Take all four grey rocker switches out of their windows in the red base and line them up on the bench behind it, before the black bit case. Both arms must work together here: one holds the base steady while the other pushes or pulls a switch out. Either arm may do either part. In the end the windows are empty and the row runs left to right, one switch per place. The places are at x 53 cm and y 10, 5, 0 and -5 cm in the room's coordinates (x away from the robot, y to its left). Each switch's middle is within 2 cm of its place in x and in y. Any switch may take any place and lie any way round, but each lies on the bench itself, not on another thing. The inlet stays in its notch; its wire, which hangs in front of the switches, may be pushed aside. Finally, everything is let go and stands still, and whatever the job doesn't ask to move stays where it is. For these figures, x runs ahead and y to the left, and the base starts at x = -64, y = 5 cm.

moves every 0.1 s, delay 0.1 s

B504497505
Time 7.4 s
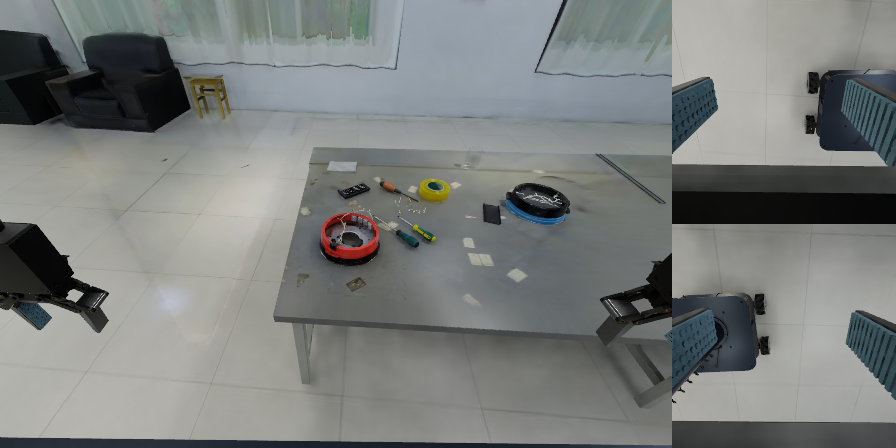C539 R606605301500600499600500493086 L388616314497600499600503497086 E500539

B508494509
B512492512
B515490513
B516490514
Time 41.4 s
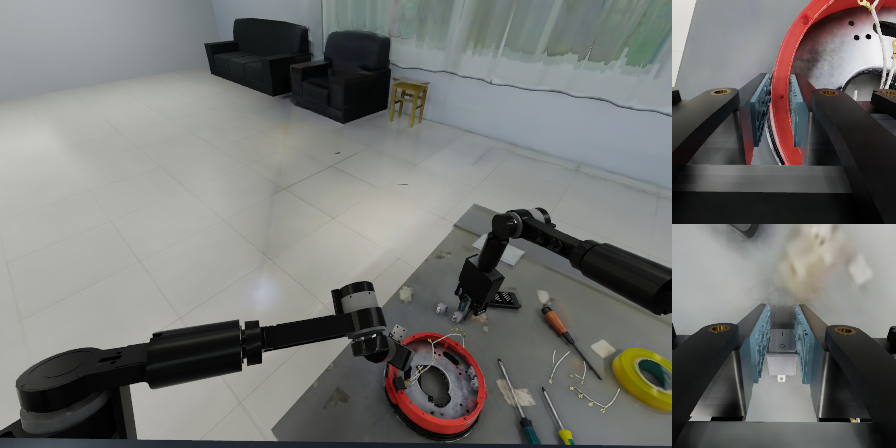C540 R600694376504600501540500408020 L542681341531585541583496444015 E500539

hold
hold
hold
hold
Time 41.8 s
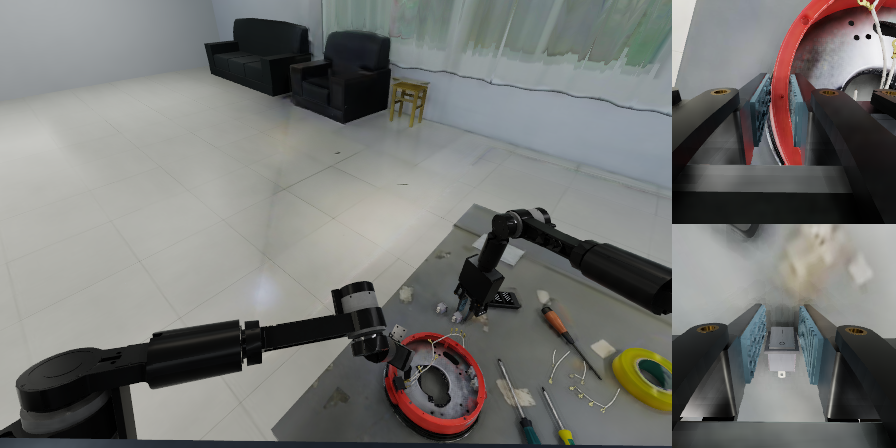C540 R600694376504600501540500408024 L542681341531585541583496444015 E500539

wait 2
R503489500
R505478500
R504474485500503500500
R502475468500506500500
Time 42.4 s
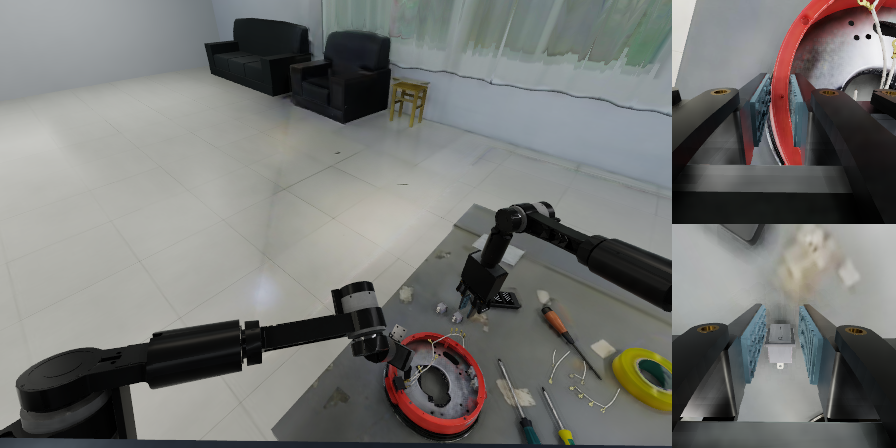C540 R599687374503600501538500408024 L542681341531585541583496444015 E500539

R503481454500508501500
R501486447500510501500
R500488444499510501500
R499489444499509501500
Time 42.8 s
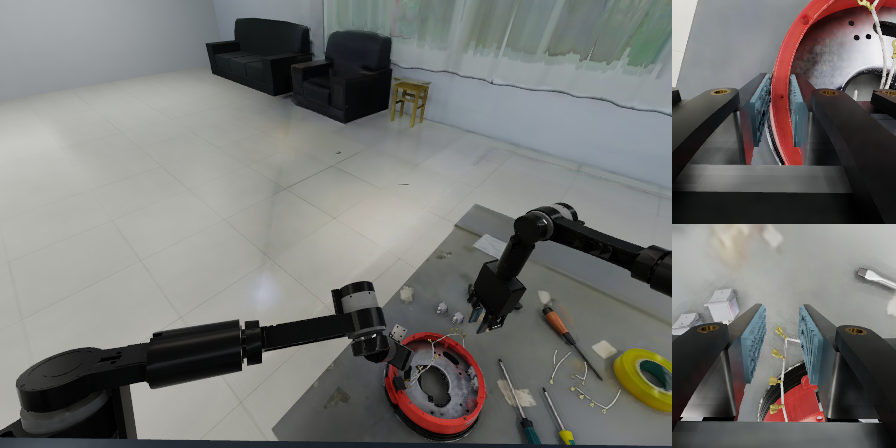C540 R599681355502600501526500404024 L542681341531585541583496444015 E500539

R499489445500509501500
R499489446500510501500
R498502461500507501500
R498515476500504500500
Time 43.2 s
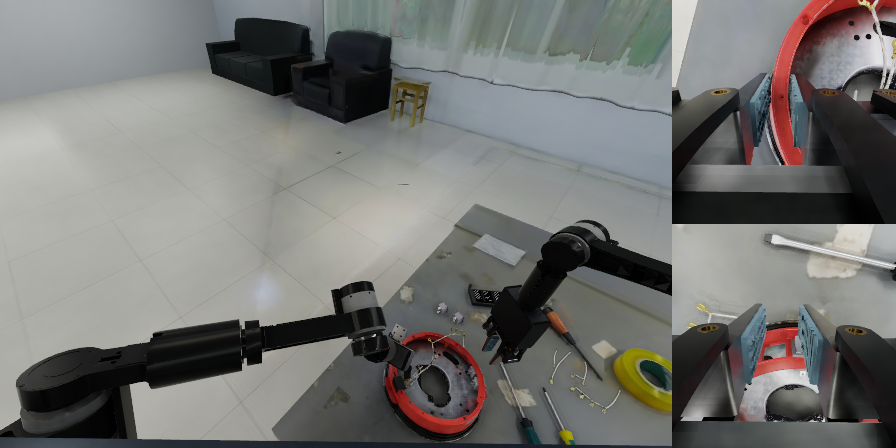C540 R597678332500600500512500401024 L543681341531585541583497444015 E500539

R495520488
R492519495
R495511498
R498503499
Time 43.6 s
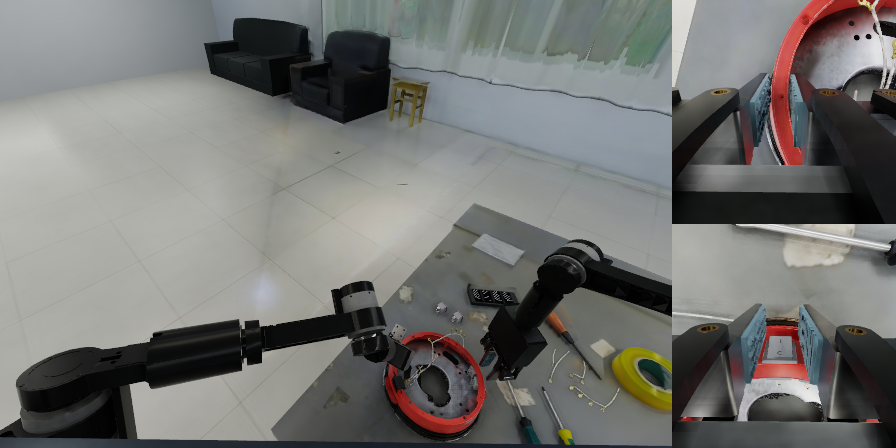C540 R595684328500600500510500401024 L542681341531585541583497444015 E500539

hold
hold
R500501501499500501500
R499501503
R496500502
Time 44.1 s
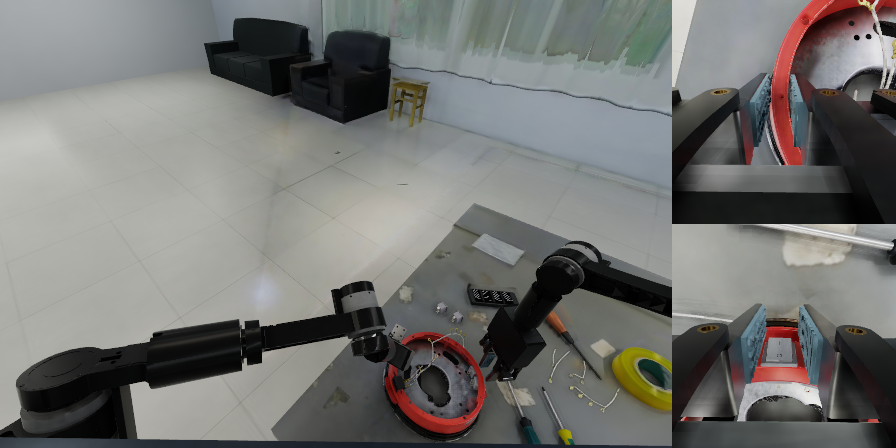C540 R595685329500600499510499401024 L542681341531585541583497444015 E500539

R493500500
R495500499
R497500500
hold
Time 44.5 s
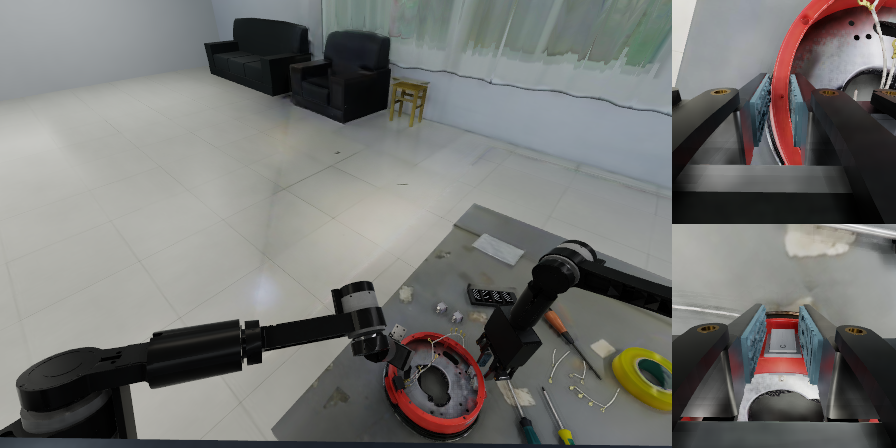C540 R593685329500600499510499401024 L542681341531585541583497444015 E500539

hold
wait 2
R500500500500500500495
R500500500500500500495
R500500500500500500493
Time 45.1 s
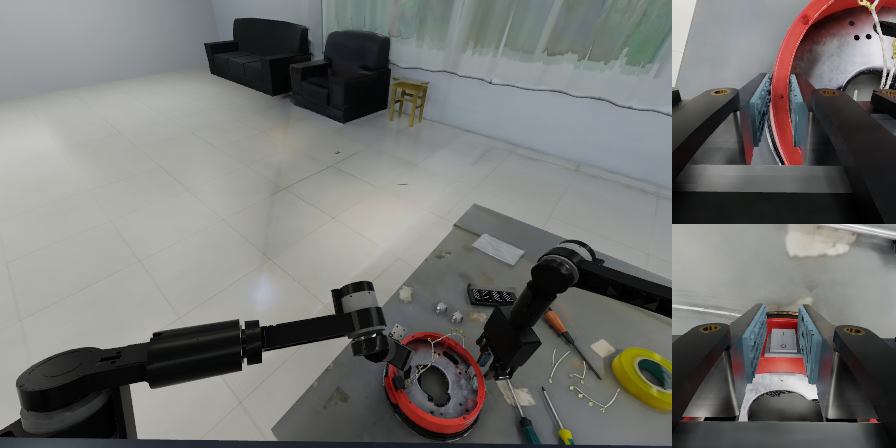C540 R593685329500600499510499401021 L542681341531585541583497444015 E500539

R500500500500500500493
R500500500500500500493
R500500500500500500493
R500500500500500500495
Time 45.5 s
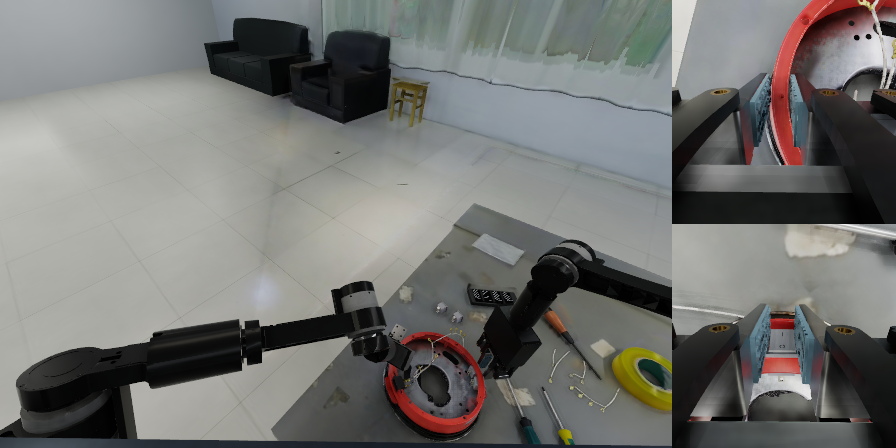C540 R593685329500600499510499401018 L542681341531585541583497444015 E500539

R500500500500500500495
R500500500500500500507
hold
hold
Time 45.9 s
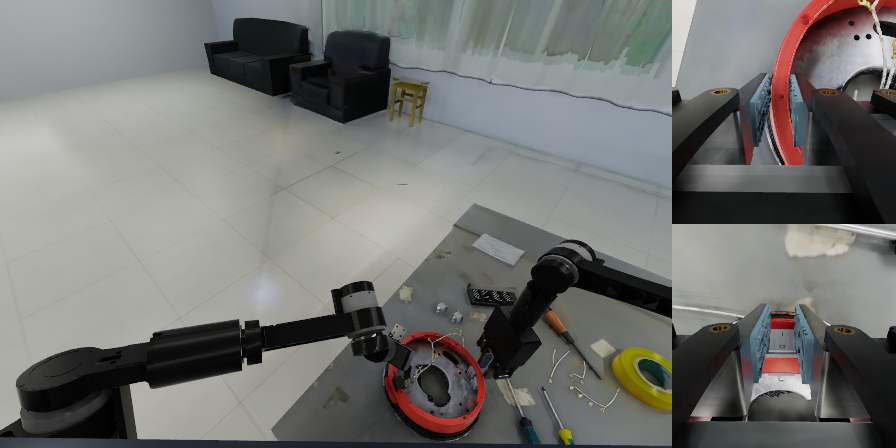C540 R593685329500600499510499401018 L542681341531585541583497444015 E500539

hold
R505500500
R511500501
R519500502
R525500502
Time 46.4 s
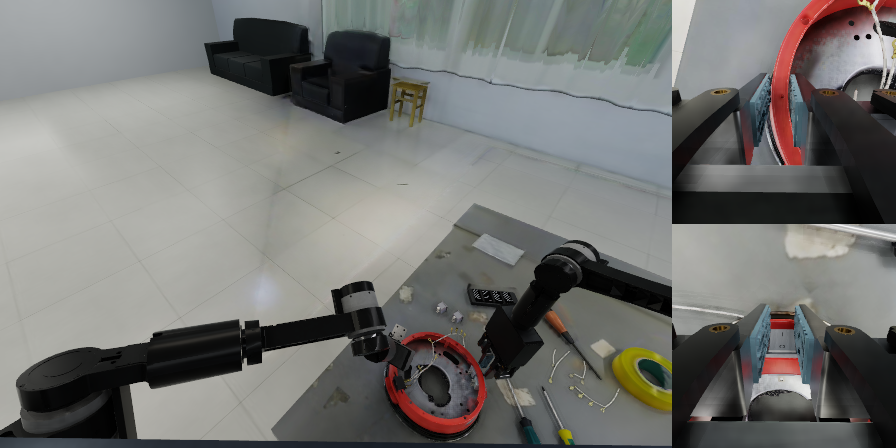C540 R596685329499600499511499401018 L543681341532585541583496444015 E500539

R525501516500498499500
R520501529501494499500
R513501542501491499500
R508501550500489499500
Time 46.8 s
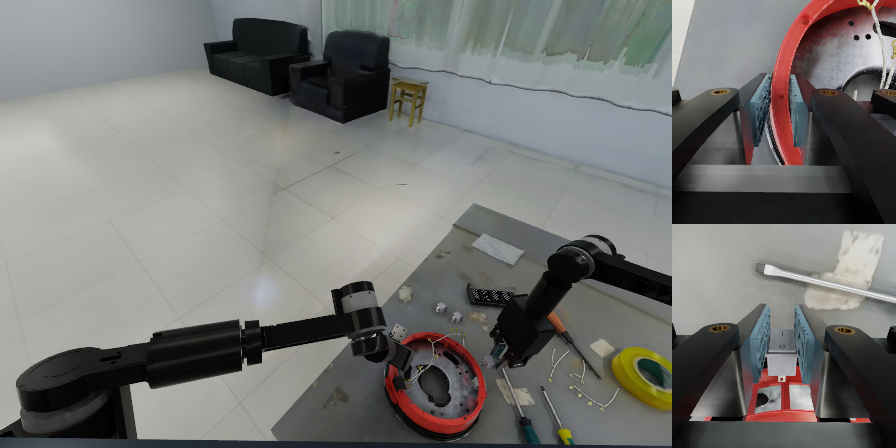C540 R605685338501600500517500401018 L542681341532585541583496444015 E500539

R504501553501488499500
R504501553501488499500
R504507546500490499500
R503512539500491499500
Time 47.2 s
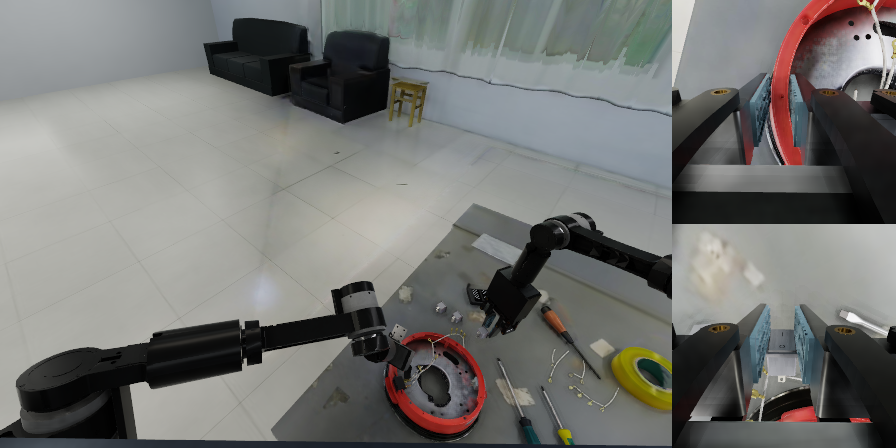C540 R609687362503600501536500407018 L542681341532585541583496444015 E500539

R501517522501495499500
R498521508
R500516501
R500509500
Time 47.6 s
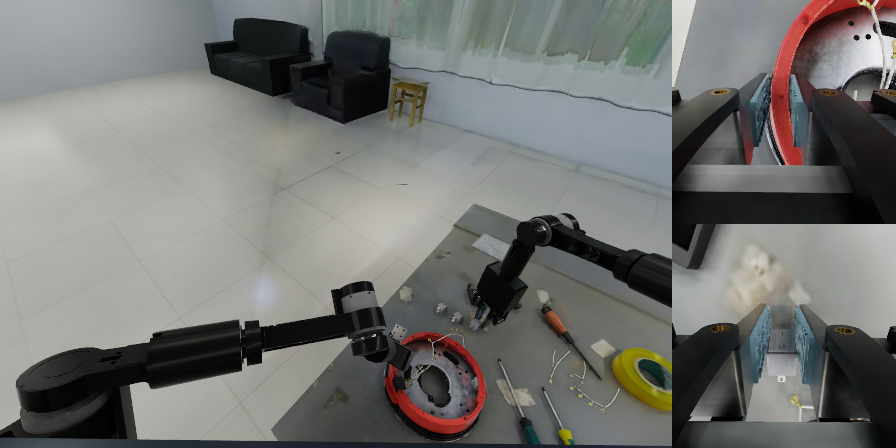C540 R609694367503600502540500408018 L542681341532585541583496444015 E500539

R500503500
hold
hold
hold
R500500499499500500514
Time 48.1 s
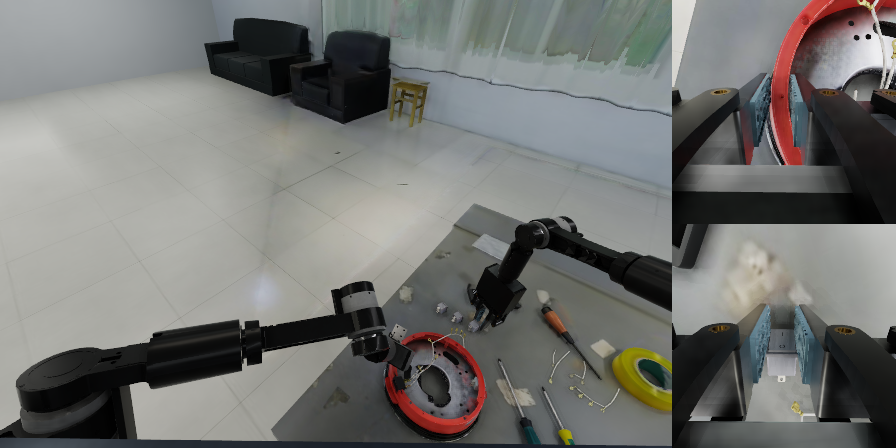C540 R609695368503600502540501408018 L542681341532585541583496444015 E500539

R500500499499500500514
R500500500500500500511
hold
hold
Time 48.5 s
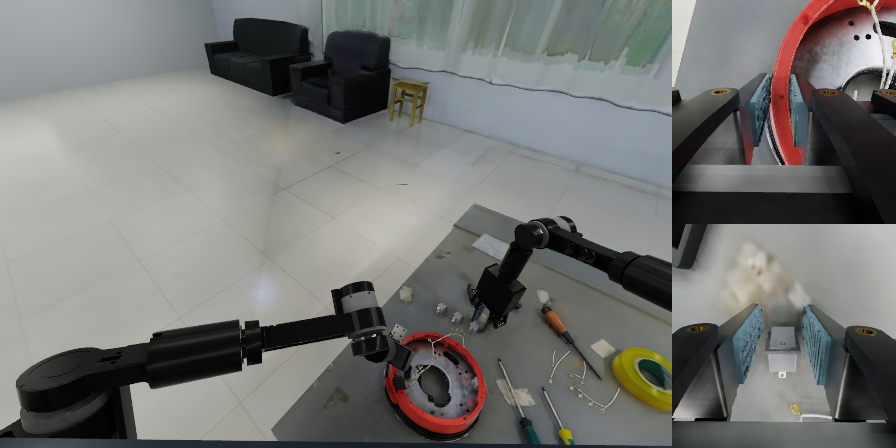C540 R609695368503600501540500409030 L542681341532585541583496444015 E500539

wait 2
R502491501
R504481501
R501475489500505500500
R497474476500510501500
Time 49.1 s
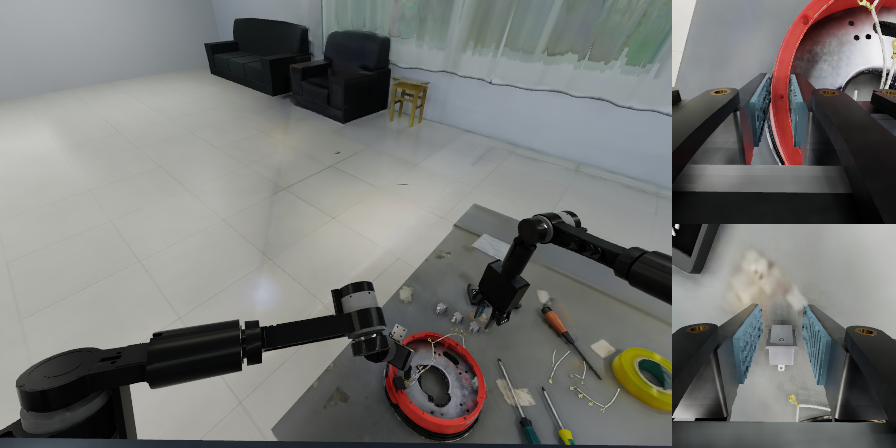C540 R609688366503600501537500407030 L542681341531585541583496444015 E500539

R494480463500513501500
R491487455500515501500
R489490451500516501500
R489490451499516501500
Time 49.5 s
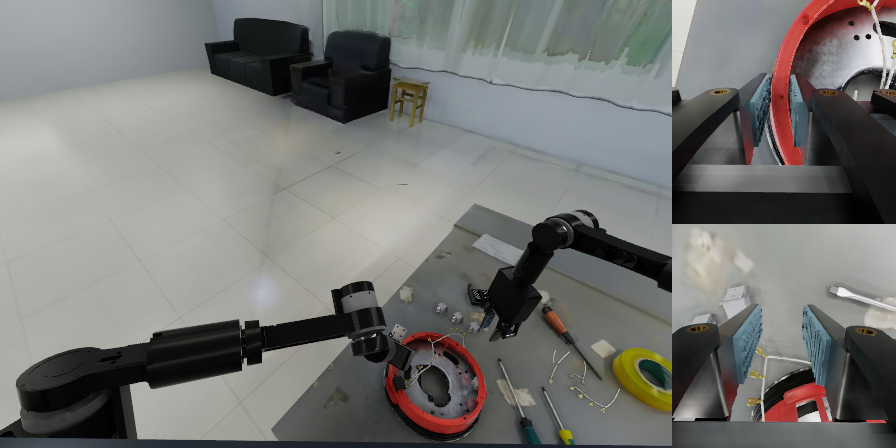C540 R605682351501600501518501402030 L542681341531585541583496444015 E500539

R488489451499516501500
R488489451500516500500
R489491453500516500500
R489493455500516501500
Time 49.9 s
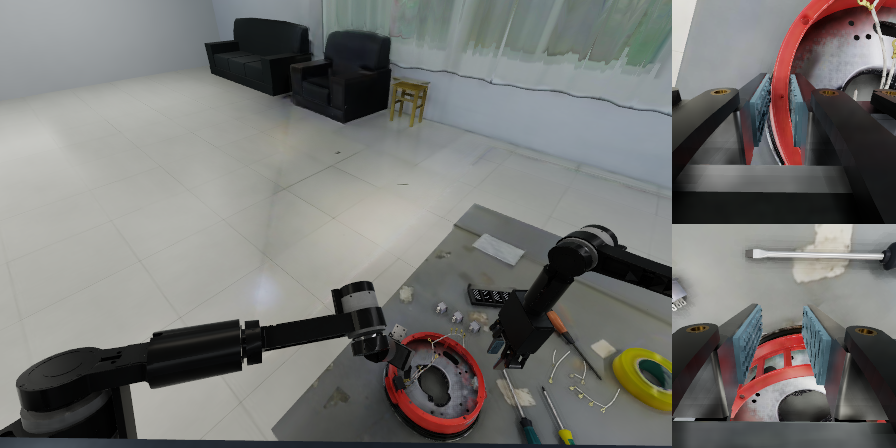C540 R599677331500600500493500400030 L542681341531585541583496444015 E500539

R491506470500510501500
R495518485500503500500
R494520494
R492517499
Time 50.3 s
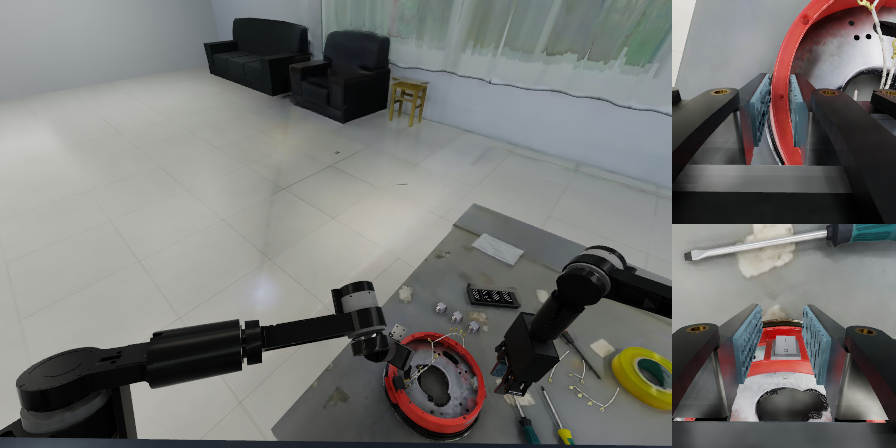C540 R595682320500600500481500402030 L542681341531585541583497444015 E500539

R495509500
R498503500
hold
hold
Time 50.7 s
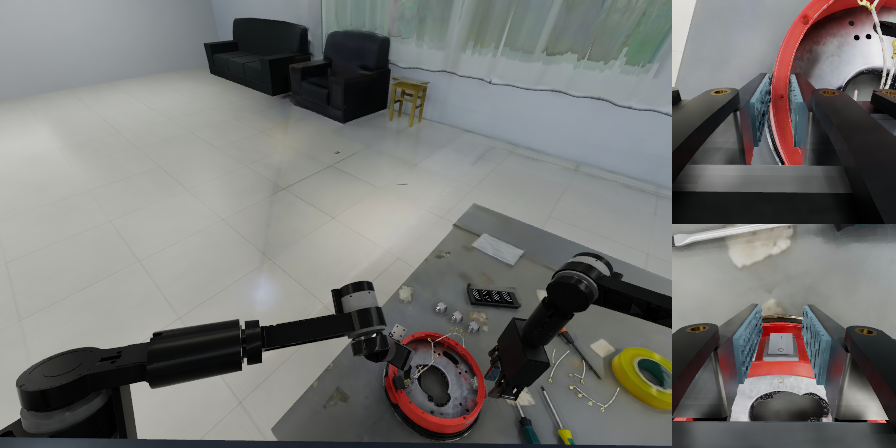C540 R594684320500600500481500402030 L542681341531585541583497444015 E500539

R496500501500501500500
R492499502
R494500502
R497500501
R499500500500500500495
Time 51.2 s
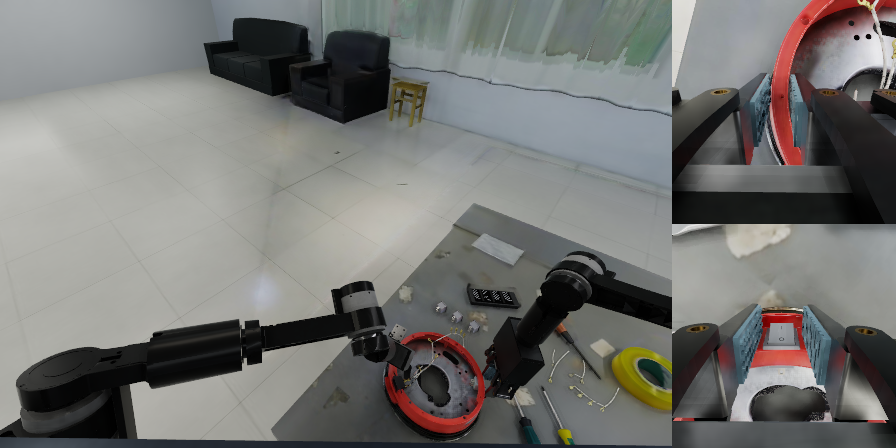C540 R592684320500600500480500402030 L542681341531585541583497444015 E500539

R499500500500500500495
R500500500500500500495
R500500500500500500493
R500500500500500500495
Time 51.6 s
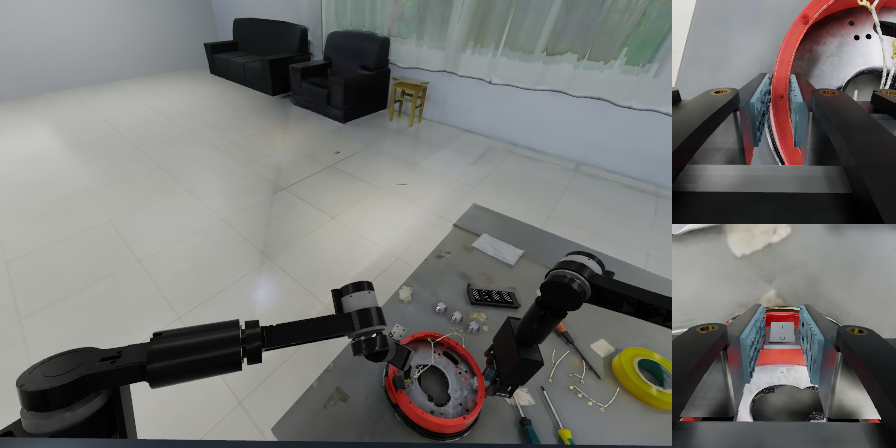C540 R592684320500600500480500402024 L542681341531585541583497444015 E500539

R500500500500500500495
R500500500500500500507
hold
hold
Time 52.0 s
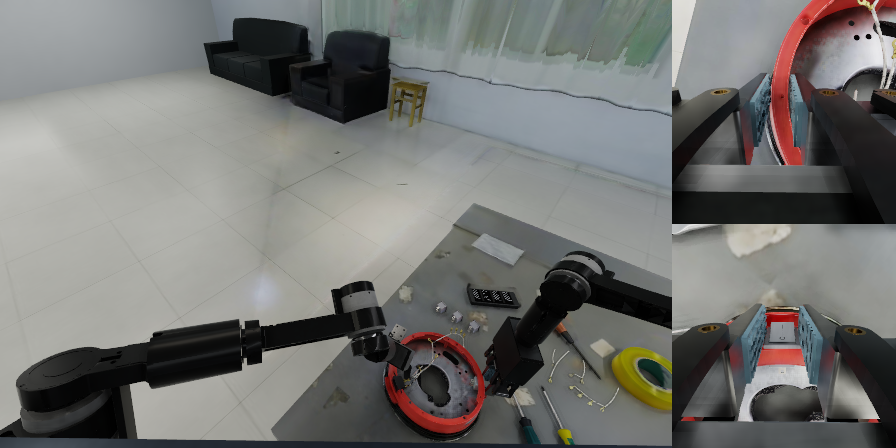C540 R592684320500600500480500402024 L542681341531585541583497444015 E500539

hold
R506500499
R512500498
R520500497
R528500496
